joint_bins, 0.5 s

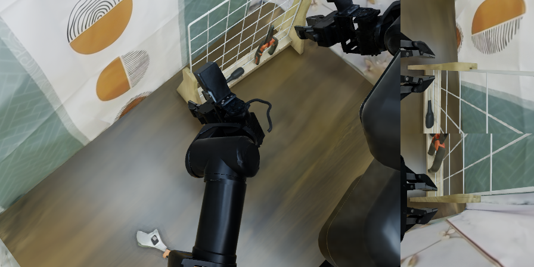R joints 37 -23 -20 -124 -42 44 -17, 318 -418 104, 68 -17 -71, -25 -97 0, 36. L joints -17 12 -58 -98 58 35 59, 404 -73 107, 69 -17 -71, -24 -97 0, 36. Camera 178 213 944, 20 -25 -95, -78 -62 0

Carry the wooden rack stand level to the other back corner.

121 127 132 138 131 125 130 76 119 128 118 140 133 116 126 76
